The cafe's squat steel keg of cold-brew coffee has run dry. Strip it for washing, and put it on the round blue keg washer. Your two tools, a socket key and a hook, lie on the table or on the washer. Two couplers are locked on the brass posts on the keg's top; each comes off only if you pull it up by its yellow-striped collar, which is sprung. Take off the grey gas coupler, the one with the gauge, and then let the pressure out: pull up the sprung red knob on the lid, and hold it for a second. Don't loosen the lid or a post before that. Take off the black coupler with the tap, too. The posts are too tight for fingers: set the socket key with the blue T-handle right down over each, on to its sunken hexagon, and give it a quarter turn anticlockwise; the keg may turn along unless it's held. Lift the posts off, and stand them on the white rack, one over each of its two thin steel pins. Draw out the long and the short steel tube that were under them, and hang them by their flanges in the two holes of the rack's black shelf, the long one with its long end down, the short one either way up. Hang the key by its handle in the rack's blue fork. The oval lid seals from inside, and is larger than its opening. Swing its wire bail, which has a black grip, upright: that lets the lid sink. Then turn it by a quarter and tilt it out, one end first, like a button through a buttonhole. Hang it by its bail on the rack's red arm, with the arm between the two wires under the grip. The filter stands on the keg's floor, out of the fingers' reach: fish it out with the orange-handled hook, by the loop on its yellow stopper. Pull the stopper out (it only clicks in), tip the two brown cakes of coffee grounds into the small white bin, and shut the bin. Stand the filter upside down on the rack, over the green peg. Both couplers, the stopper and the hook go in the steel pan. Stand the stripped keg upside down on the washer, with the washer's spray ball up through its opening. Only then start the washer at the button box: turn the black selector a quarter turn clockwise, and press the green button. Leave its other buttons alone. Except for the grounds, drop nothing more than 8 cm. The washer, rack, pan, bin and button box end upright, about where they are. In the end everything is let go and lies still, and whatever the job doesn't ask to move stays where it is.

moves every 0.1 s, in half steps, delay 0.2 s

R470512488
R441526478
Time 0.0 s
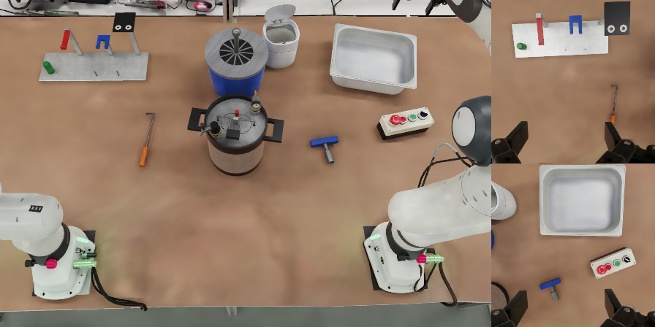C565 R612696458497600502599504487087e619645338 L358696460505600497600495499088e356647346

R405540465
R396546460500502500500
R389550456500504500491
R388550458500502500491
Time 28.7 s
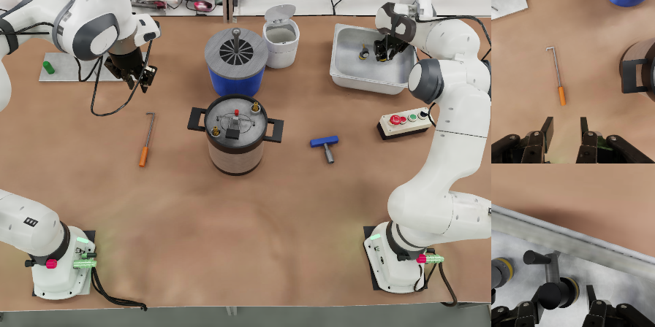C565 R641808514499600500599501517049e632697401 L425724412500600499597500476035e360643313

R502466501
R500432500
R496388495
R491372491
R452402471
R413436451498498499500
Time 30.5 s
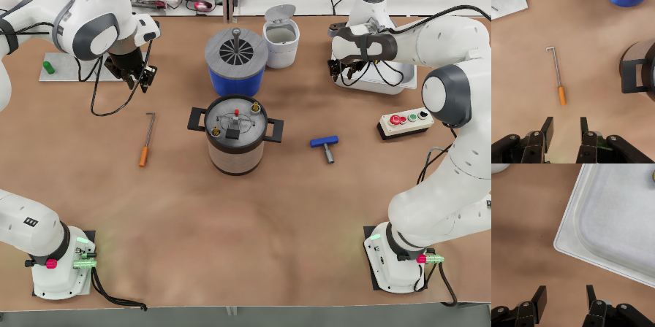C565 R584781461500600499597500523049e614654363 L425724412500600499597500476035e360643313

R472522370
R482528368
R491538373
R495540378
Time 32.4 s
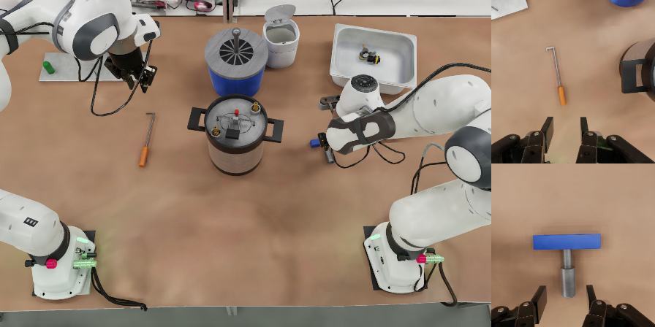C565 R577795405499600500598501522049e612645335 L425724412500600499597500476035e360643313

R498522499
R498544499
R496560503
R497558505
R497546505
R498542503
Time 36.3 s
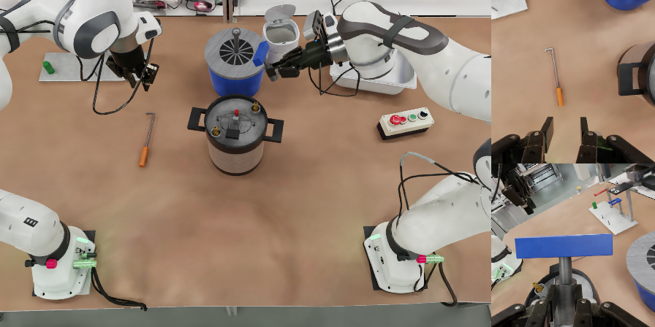C565 R513722427411545497513533594024e619645332 L431721415502600499598498480035e363643318

R456538489522464547490 L623450539495472497512
R460544482521464544490 L624456537496470500512
R469544482518470538490 L630470529496468503513
R474534485515474534490 L632478521497466505500
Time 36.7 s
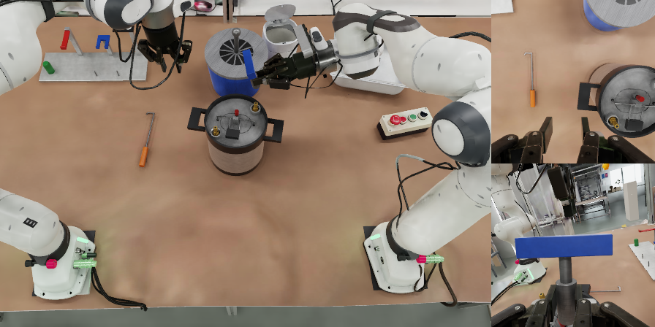C565 R503731424404516476478516596024e607649349 L456712422505600496600495500046e373647337

R481520489513480526490 L630490509499468506500
R486516492510486519490 L627496498502468505500
R492506498504494509490 L605502488503472506500
R496496500 L587504484503478506500
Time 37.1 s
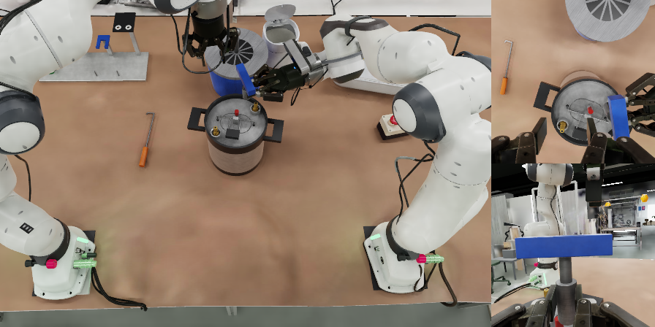C565 R499738421408502462462501592024e598656362 L484711424503600497597498525050e388658354

R501492503 L560502488503482504500
R501494503 L543500492503486502500
R500494500 L517498498502494501500
L504496500
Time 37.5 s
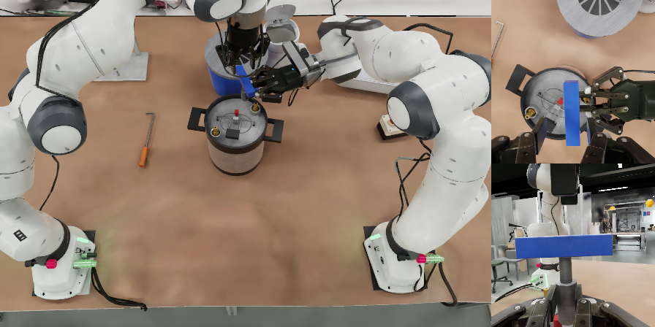C565 R498738421408501461461500592024e597658364 L499713420500600499592500538050e402668359

L495496504
L496498503
hold
hold
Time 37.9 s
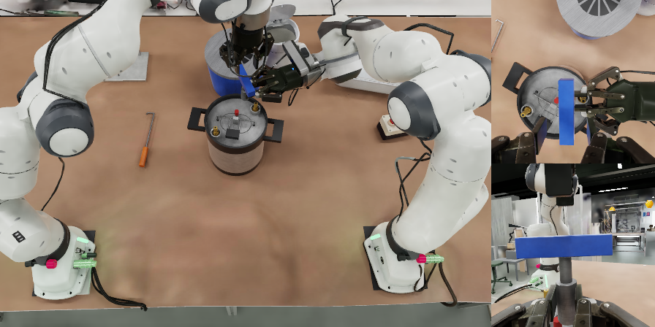C565 R498737420408500461461500592024e597658364 L500713420500600499592500539050e403669359

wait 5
L498518499
L496538500
L497552501
L500548500
L501538498
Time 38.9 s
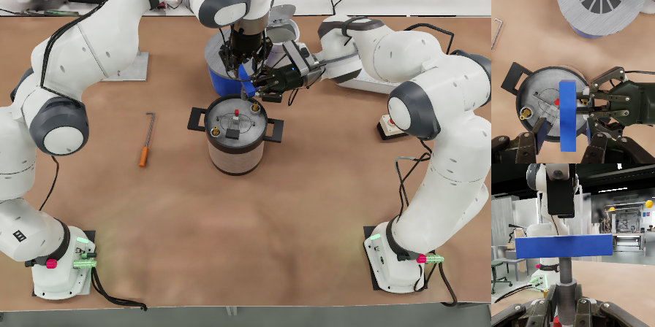C565 R498737420408500461461500592024e597658364 L499719420500600499592501538050e401667359

L501534498
L500518500
L500504500
L500496500500498500460
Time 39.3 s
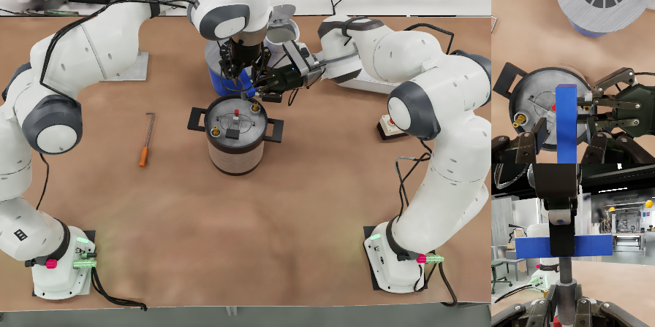C565 R498737420408500461461500592024e597658364 L499726420500600499592500538050e399666359

L500498500500498500460
L502500501500500500460
L502500501500500500463
L502500501500500500473
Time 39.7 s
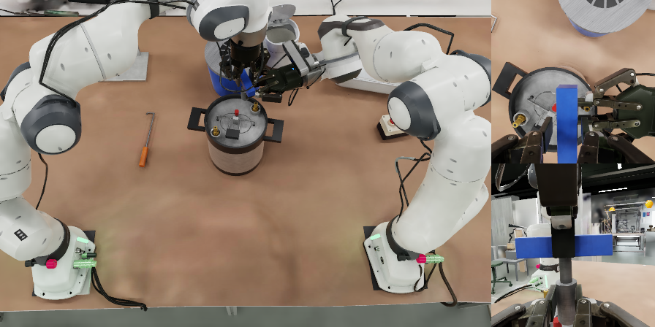C565 R498737420408500461461500592024e597658364 L499726420500600499592500539027e399665358

L500500500500500500477
L500500500500500500477
L500500500500500500477
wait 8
R500500500500500500535
R500500500500500500535
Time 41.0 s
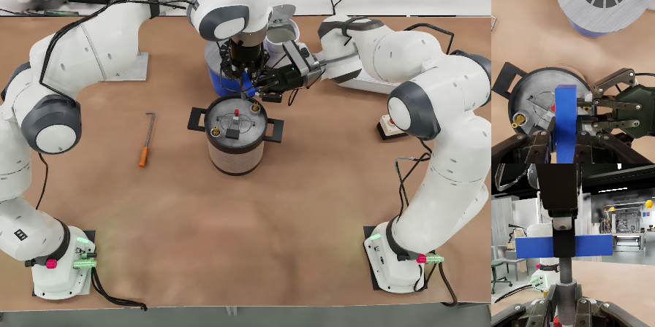C565 R498737420408500461461500592024e597657364 L499726420500600499592500539023e399665359

R500500500500500500535
R500504500500500500527
R500504500500500500518
R500504500500500500509
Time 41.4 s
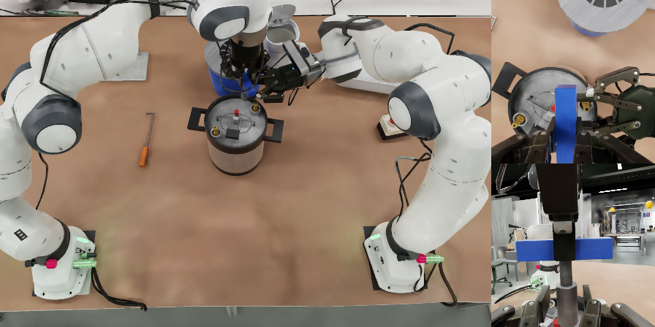C565 R498737420408500461461500592050e597657364 L499726420500600499592500539023e399666359

hold
hold
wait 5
R529500514500500500513
R561500527500500500513
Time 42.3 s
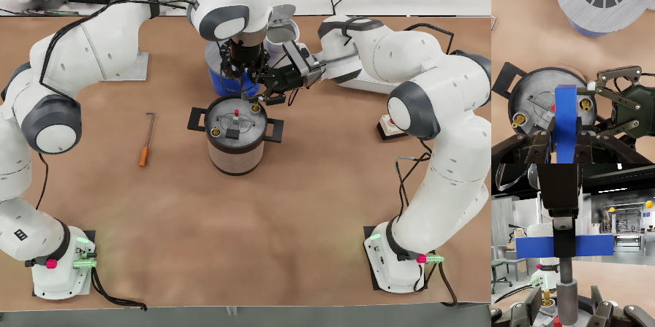C565 R498737420408500461461500592059e598657364 L499726420500600499592500539023e399665359

R595508523501506494525
R600516510502510488516
R579536462505526471514 L504502500500518500490
R562550434506538457506 L510504499500534500490
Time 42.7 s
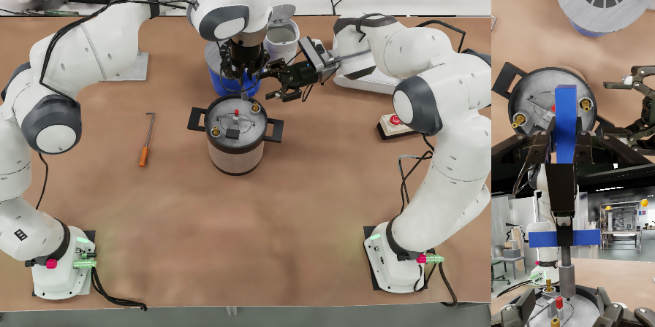C565 R515740426406504466466501594081e604654360 L499726420500600499592500539023e399666359

R552558412507542451500 L516506500500546500490
R550550423507540456500 L517506503500554500490
R544548442504534463500 L517506503500558500490
R537542445504530468500 L515506502500558500490
